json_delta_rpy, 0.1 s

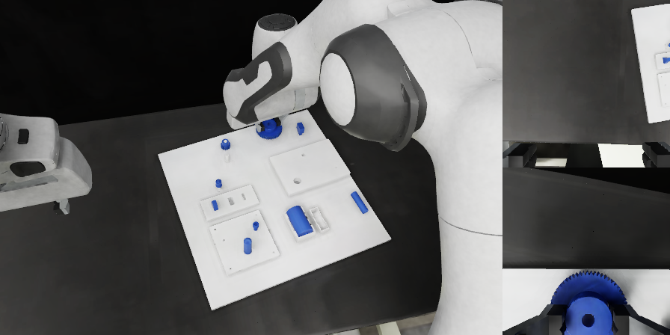R 640 -167 35, 1 1 -100, 18 -98 0, 33. L 328 249 298, -1 -2 -100, 2 -100 2, 78. Camera -8 16 796, 57 -12 -81, -21 -98 0

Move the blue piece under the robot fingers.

{"right": {"position": {"x": -6.8, "y": 12.4, "z": 3.8}, "grip": 0.00}}
